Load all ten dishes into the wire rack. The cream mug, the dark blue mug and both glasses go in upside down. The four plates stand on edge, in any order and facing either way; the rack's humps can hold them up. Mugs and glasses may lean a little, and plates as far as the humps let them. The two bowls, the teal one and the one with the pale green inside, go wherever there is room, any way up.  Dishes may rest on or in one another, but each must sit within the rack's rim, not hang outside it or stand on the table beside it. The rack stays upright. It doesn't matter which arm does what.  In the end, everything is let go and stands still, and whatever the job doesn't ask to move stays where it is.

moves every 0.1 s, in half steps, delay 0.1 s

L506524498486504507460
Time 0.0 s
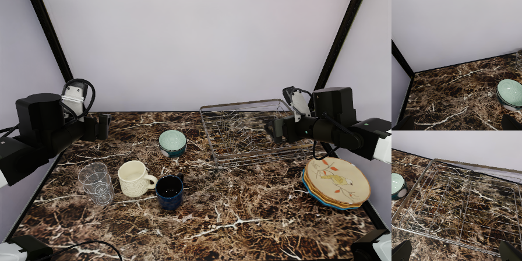C540 R563607384465551579592500540093 L427593378507529595598513488093

L513546495471508514460
L519558493460512518460
L525550493453516518478
L528542488453518518484
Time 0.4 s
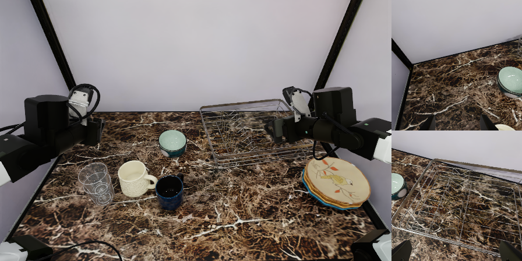C540 R563607384465551579592500540093 L427600378507542591597517485042

L529538481452518519495
L527536474452520519500
L526536472452520519500
L523540469450520520500
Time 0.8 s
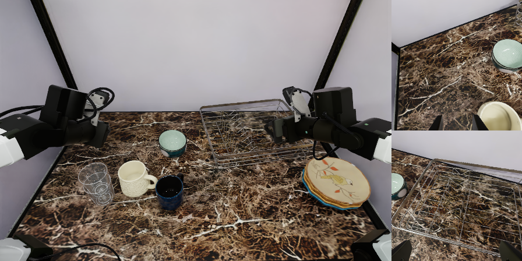C540 R563607384465551579592500540093 L431608377508563577594520474033

L522542467448520520500
L524538466448520520500
L524536466449520518500
L522536465449520518500
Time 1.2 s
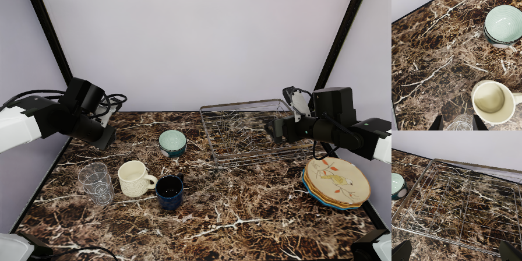C540 R563607384465551579592500540093 L434614375506581558590520462033

L519536464447520519500
L520532466447522519500
L521532463447522519500
L518530462447522519500
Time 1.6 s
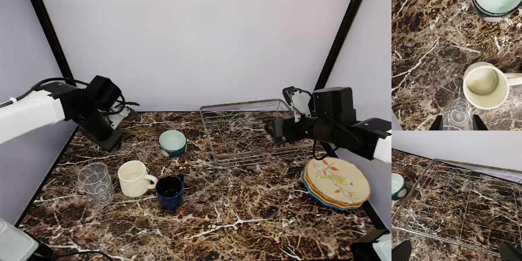C540 R563607384465551579592500540093 L437621373502593537586517451033

L516526461449522518500
L510516463458518513500
L508510470469514509500
L507506472477510506500
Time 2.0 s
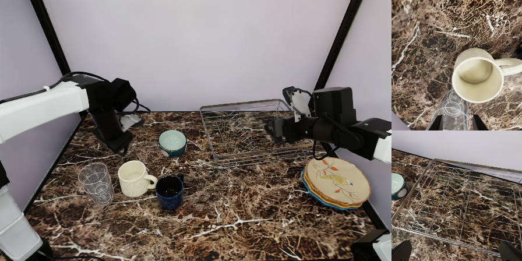C540 R563607384465551579592500540093 L440626371497598518581513443033

L510504481482510504500
L512506487484510503500
L511506490484510503500
L511506490484508503500
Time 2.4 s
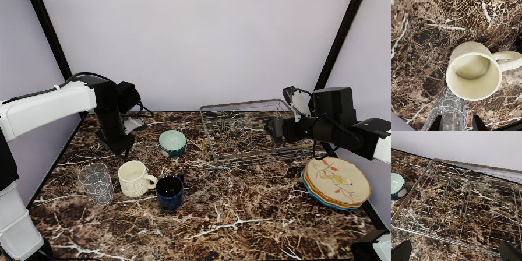C540 R563607384465551579592500540093 L441629370495599509579510440033

L509502490488508502500
L508496487490508501500
L505492485492506501500
L504488488494506500500
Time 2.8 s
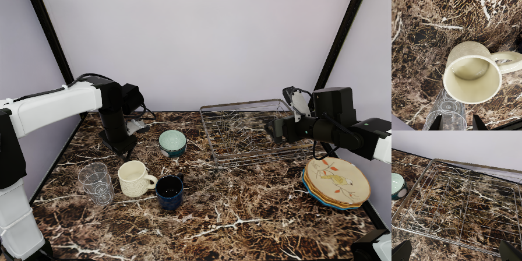C540 R563607384465551579592500540093 L442631370494600506578509439033

L504490488494506500500
L504490488494506500500
L503492490494504502500
L501496491
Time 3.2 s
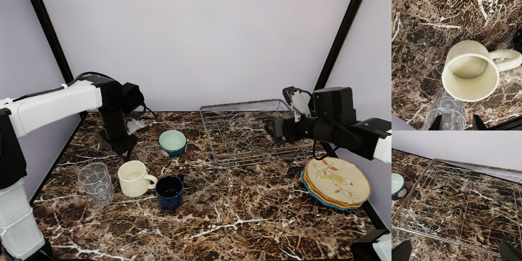C540 R563607384465551579592500540093 L442630370494600505578508438033

L500500494
L499500496
hold
hold
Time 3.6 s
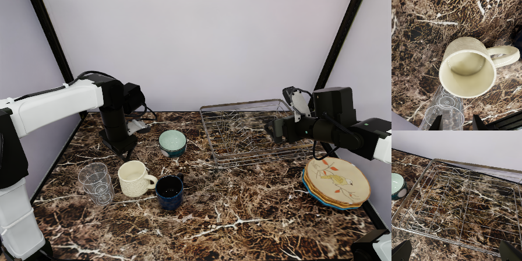C540 R563607384465551579592500540093 L442629368493600503577507436033

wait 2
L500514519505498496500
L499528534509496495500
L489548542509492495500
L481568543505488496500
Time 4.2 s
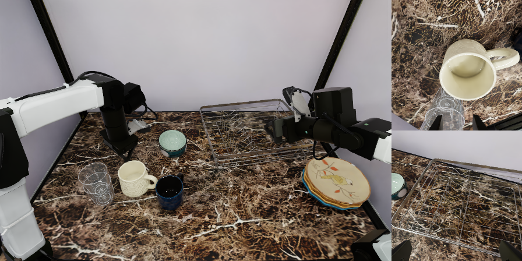C540 R563607384465551579592500540093 L443630370494600505577508436033

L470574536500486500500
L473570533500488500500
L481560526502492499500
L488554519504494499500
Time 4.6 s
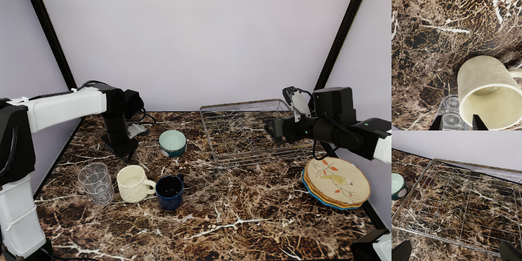C540 R563607384465551579592500540093 L440639374494600504580507440033

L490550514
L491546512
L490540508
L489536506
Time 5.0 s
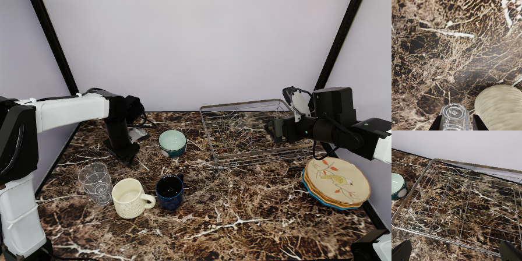C540 R563607384465551579592500540093 L440644375494600504580507441033

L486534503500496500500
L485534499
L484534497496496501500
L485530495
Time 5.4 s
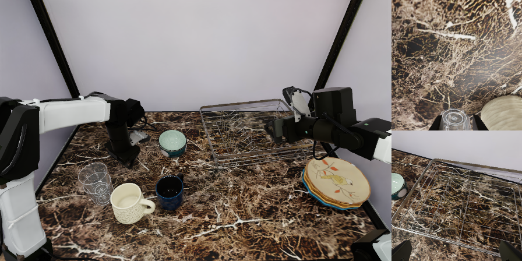C540 R563607384465551579592500540093 L440647375494600504580507441033

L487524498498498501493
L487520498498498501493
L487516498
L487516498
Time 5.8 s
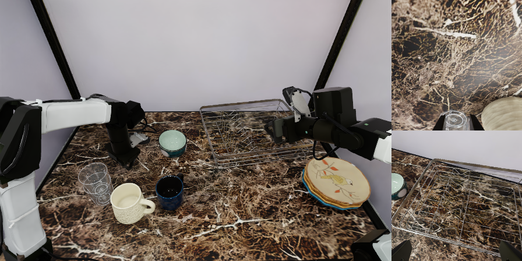C540 R563607384465551579592500540093 L440649375494600504580507441026

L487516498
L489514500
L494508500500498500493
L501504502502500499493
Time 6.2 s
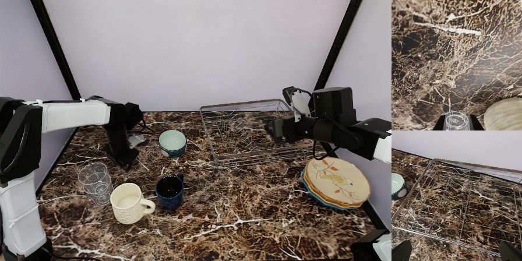C540 R563607384465551579592500540093 L438650375493600503581507442025

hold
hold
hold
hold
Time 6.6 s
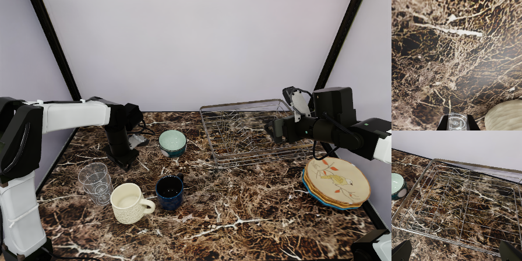C540 R563607384465551579592500540093 L438651375494600503581507442020

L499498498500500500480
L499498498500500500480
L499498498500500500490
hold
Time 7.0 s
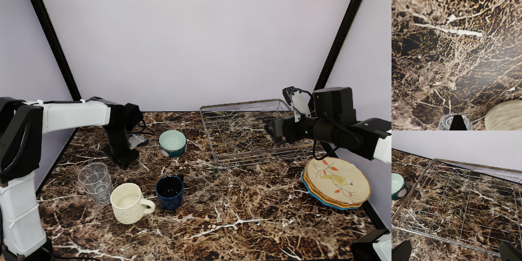C540 R563607384465551579592500540093 L438651375494600503581507442000

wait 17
L493474486492500503500
L488450470487502507500
L503424471491516505532
L522400484502528499532
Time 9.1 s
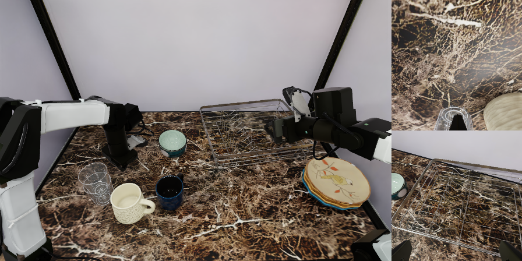C540 R563607384465551579592500540093 L437649372492600500581506441003

L534410477504542499525
L540430458502552499500
L535454441497558503500
L526464436495560504500
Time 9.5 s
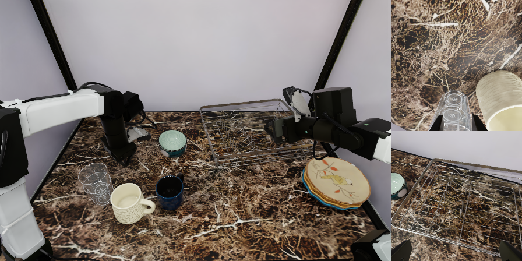C540 R563607384465551579592500540093 L441636369494600504569507428031

L514468431495558504500
L505472424493558505500
L499482443493542505500
L499484449495538504500
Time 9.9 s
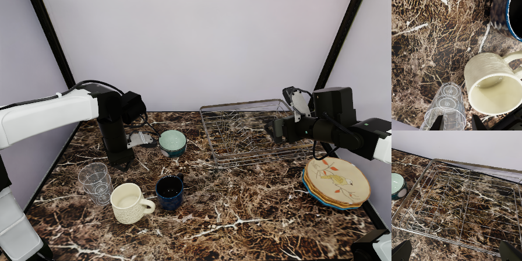C540 R563607384465551579592500540093 L444630359495600505547507412031

L499490456495534504500
L499492454494534502500
L500490458496530501500
L500494464498524501500
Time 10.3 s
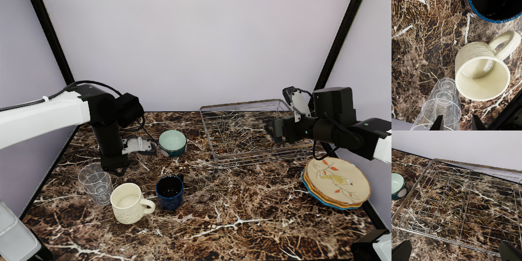C540 R563607384465551579592500540093 L444627353496600506532507406031

L502500470496520501500
L503506471496516501500
L502508476496514501500
L502508476498514501500
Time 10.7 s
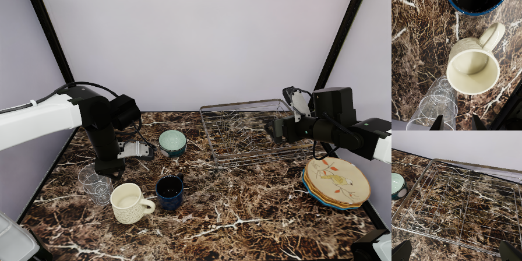C540 R563607384465551579592500540093 L444626349497600507524508403031

L505506477499514498500
L507506485499510498500
L510506492499508498500
L511506500
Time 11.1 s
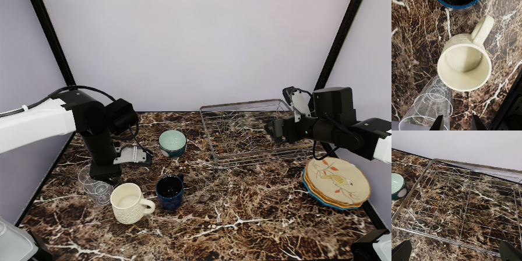C540 R563607384465551579592500540093 L443626346497600507519508402031

L511508502
L511508502
L511508502
L510508503
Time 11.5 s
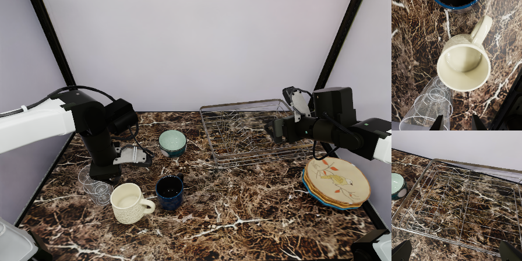C540 R563607384465551579592500540093 L443626346498600507518508402031

L507506502
L504506501
L503506501
L502504499
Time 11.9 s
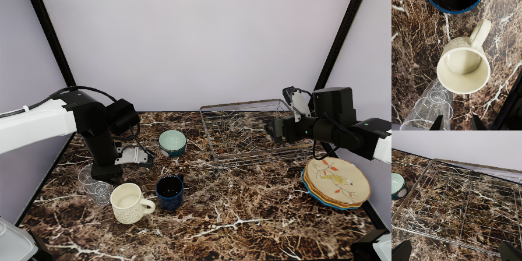C540 R563607384465551579592500540093 L444627346499600507517507402031

hold
hold
hold
L509514520504508499500
L520528538507516495500
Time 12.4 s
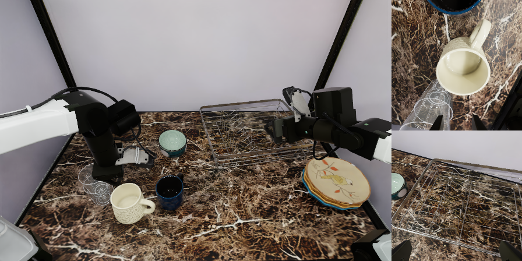C540 R563607384465551579592500540093 L444627346498600507517507402031

L522550550505522496500
L519564555504522499500
L515564554504518499500
L509558550504514499500
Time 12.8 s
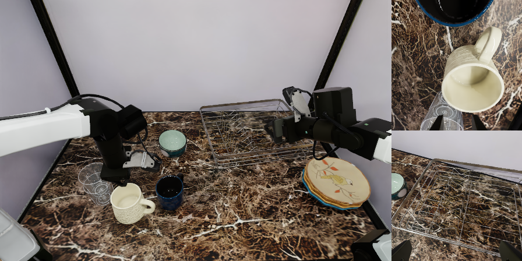C540 R563607384465551579592500540093 L447635350499600507507507400031

L508546540503510497500
L505540532505506496500
L504536524505504496500
L500532517
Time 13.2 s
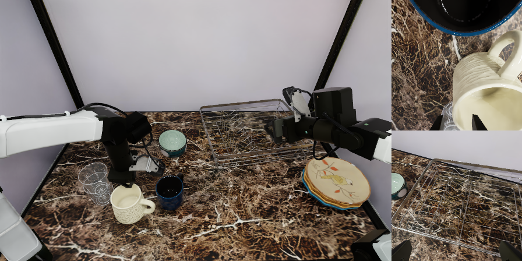C540 R563607384465551579592500540093 L449643355499600507501507400031

L499526515
L498520511501498497500
L495518510
L494518506498498501500
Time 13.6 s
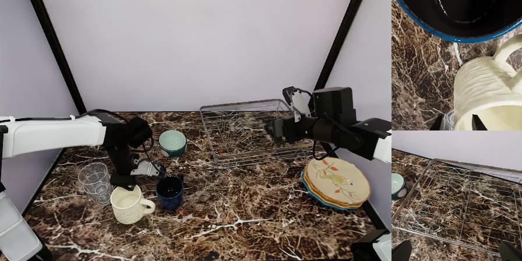C540 R563607384465551579592500540093 L449648355500600508500508400031

L491518503
L490518501
L491512503498496501494
L493506505500496500494
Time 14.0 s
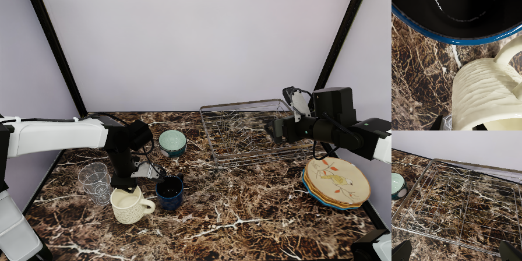C540 R563607384465551579592500540093 L448650355499600506500506400031

L494500508
L494498508
L494498506
L494498506
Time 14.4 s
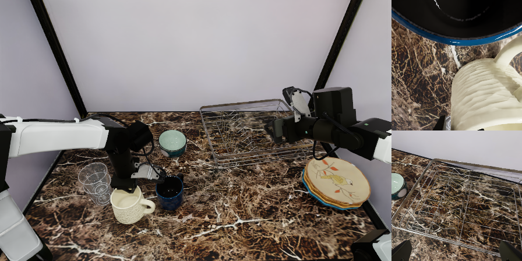C540 R563607384465551579592500540093 L448651355499600506500506400026

L496498506500498500494
L497498503500498500494
hold
hold
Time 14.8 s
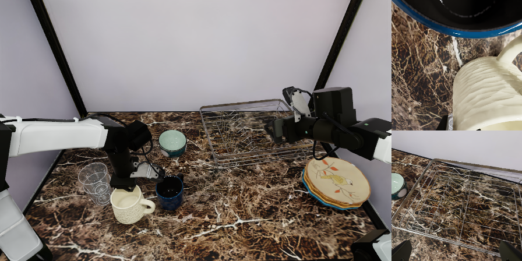C540 R563607384465551579592500540093 L448651355499600506501506400021

hold
hold
L501498502500500500479
L501498502500500500479
L501498502500500500490
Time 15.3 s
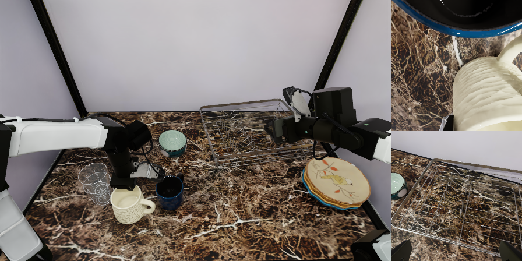C540 R563607384465551579592500540093 L448651355499600506501506400010

L500500500500500500494
L502500499500500500494
L500500500500500500494
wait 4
L494482489495500504494
L487466481491500505494
R490504495490498508460 L494440466488502502494
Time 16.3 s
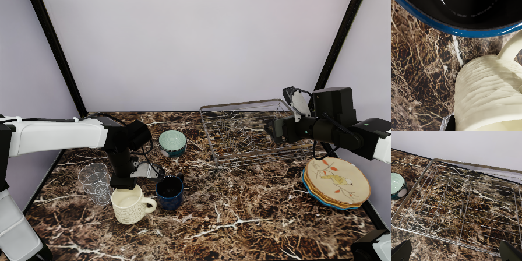C540 R563607384465551579592500540093 L447651355498600506501506400007

R480510490478498516460 L504418456486504496494
R477512489474498517470 L510418456488504491494
R473500490471500521494 L524412447491506482494
R473482495473500524500 L535410437495510474494
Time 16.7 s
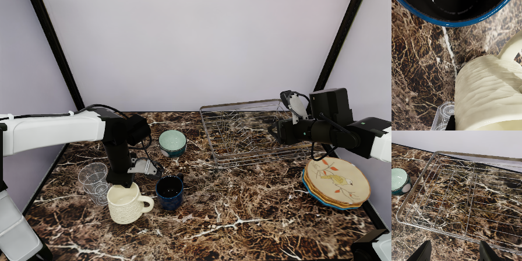C540 R562611383463557573591507541050 L447644352498600500501500400007

R471472497473502524500 L545412434498510469494
R469474496465504527500 L556406449505508460494
R468478492459506527500 L563402467511506454494
R476484492466504523500 L552422484511502460494
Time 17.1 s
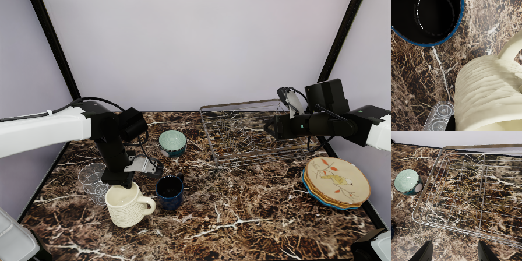C540 R558609383458561567590520539048 L451635346508600500496500400007

R476484487464506523500 L558422503516500456494
R478484485458506525500 L568422519521498452494
R472476487452508527500 L579414538530494447494
R468472488450510528500 L589404554536492441494
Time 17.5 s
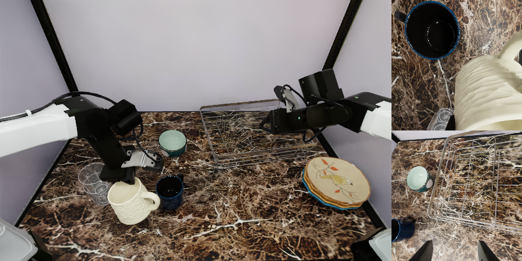C540 R553607381451568555587537531048 L456628345522597505496506400007

R478480485461508522500 L576414548533494448494
R476482481460508520500 L577410556533494448494
R474482480457506522500 L577408562536494445494
R476478487464506519500 L568412555532494451494
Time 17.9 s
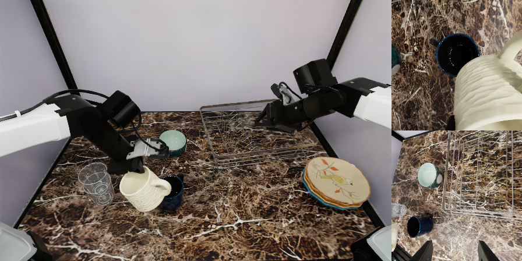C540 R549605380446573543584550520048 L463622351536592516501517401007

R470476487463506521500 L571404564537494447494
R468478482459506523500 L569400571540492446494
R473476484465506521500 L560404564535492449494
R467472484463506521500 L562400574540490446494
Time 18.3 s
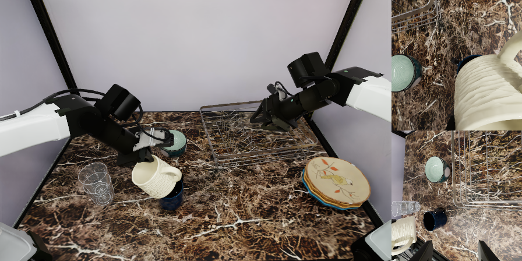C540 R545603379441574532580560509048 L470617358547584527507527404007

R464472481457506523500 L561398578542490443494
R469472483464504519500 L555408566537492449494
R464472483460504520500 L557402571540490446494
R460470476455504522500 L559396577543490442494
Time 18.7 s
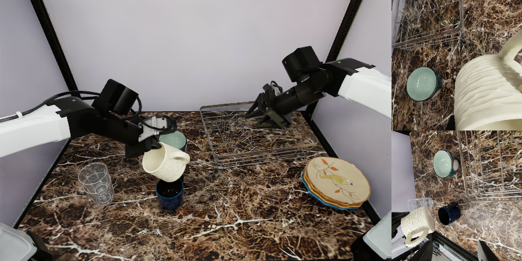C540 R540601379436573524575566498048 L474613366555575537515535408007

R452462477450504526500 L560394587548488437494
R449462475447504529500 L558390594553486433494
R448462472444502528500 L555390589554486430494
R447460470442502529500 L552386581555486428494
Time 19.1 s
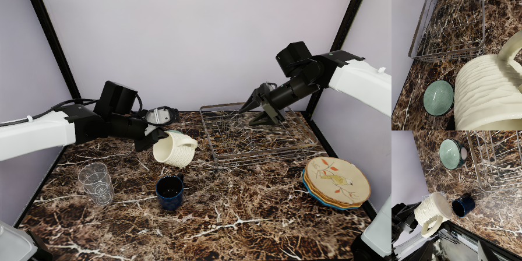C540 R535598379429570513568572483048 L478610374563561549526543413007

R447456470440502529500 L543382570556486425494
R450454471440502527500 L538378561560486422494
R452452472440500527500 L527384539558488418494
R455452473442500527500 L518386521557490421494
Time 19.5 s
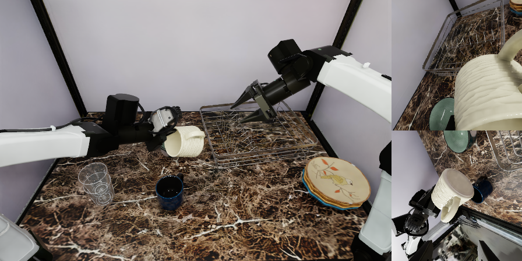C540 R527594378421561497557573461048 L484612383570539560541546422007

R467460473452498521500 L510380511551494429494
R474470473463498515500 L507376502547496439494
R478474478472498512500 L506370498540498446494
R478476480478498510500 L503378490537498453494
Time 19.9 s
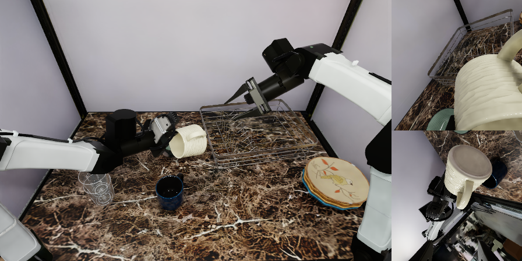C540 R523591377416553488550568447048 L485614385573523565551546427007

R480478486482496510500 L502394489532500457494
R480480490484496510500 L500408487529500462494
R480480492486496509500 L502412487527500463494
R480480490486496509500 L502414487526500465494
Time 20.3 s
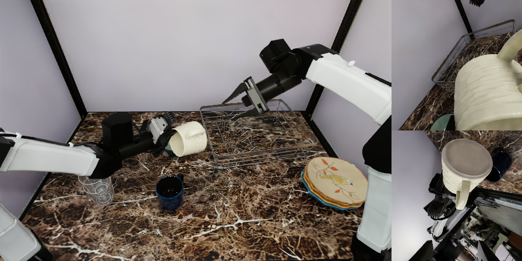C540 R521590376415550485549566442048 L485613384574516566554545429007

R483480489490496508500 L504408488526500465494
R488480489492496507500 L505404490527500467494
R490480491494498508500 L506402492527500467494
R491480493496498508500 L506404492527500469494
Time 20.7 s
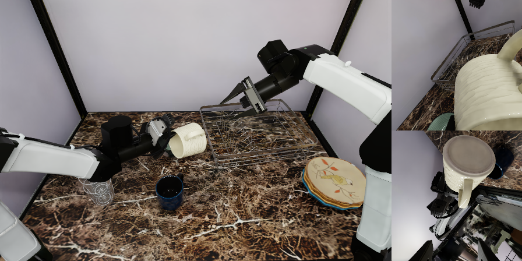C540 R520590376414549483548564440048 L484614384574515566555544429007

R491482493496496508500 L506406492525500470494
R493484492498496505500 L506408492525500470494
R495488493 L504410492524500472494
R499494496 L501416496523500475494
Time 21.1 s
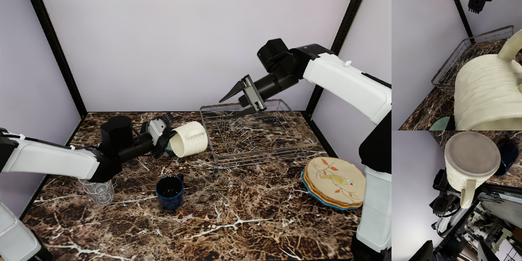C540 R519588375413546482547565440048 L485612383575512565556543429007

R501502497 L496426499522498479494
R501504497 L496434499521498482494
R502504499 L496442499518498485494
L495452498515498488494
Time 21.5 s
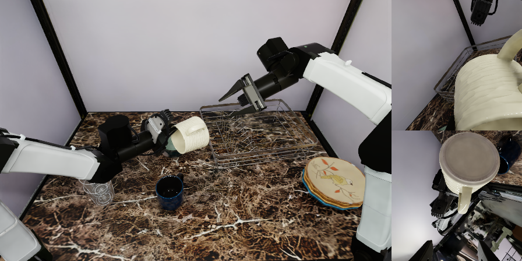C540 R519587375413545481547565440048 L486608383575504566558543431007

L496464499510500492494
L497480499507500495494
hold
L501508502
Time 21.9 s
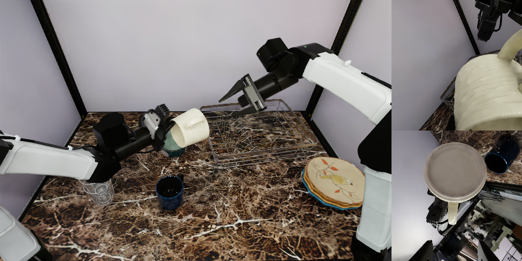C540 R519588375413546481547564440048 L485601383575496566561544434007

L501512502
L501512502
L501512502
L501512502
L501512502
L501512502
L501512502
L501512502
L501512502
R484502502499504498500 L501512502
R468504505497508499500 L501510502
R447508495497506497500 L501508502
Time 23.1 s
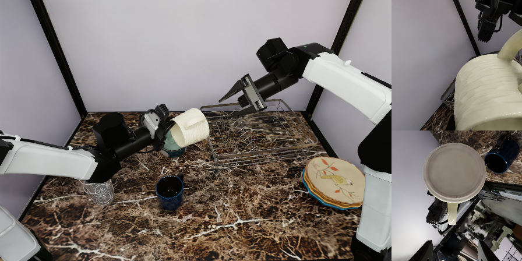C540 R519588375413546481547564439048 L485601383575496566561544434007

R435514489495504498500 L501506502
R451518492495504498500 L503504501
R454524497496504495500
R463526502496506495500
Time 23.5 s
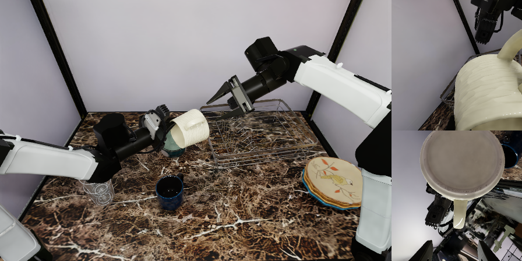C540 R509587371413546479548563439048 L485602383575497566560544433007

R468528505496504495500
R467524503
R471522502 L500496500
R472518505 L500496500
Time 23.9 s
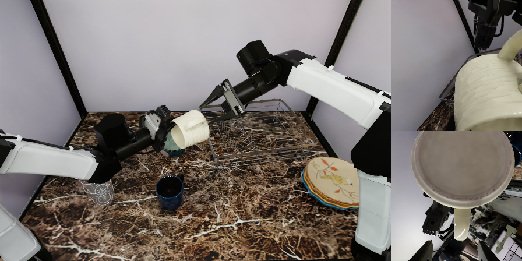C540 R505590370414547478549560437048 L485603383575498566560544433007

R475518502 L500496500
R479522501
R484526502
R485528499499502498500
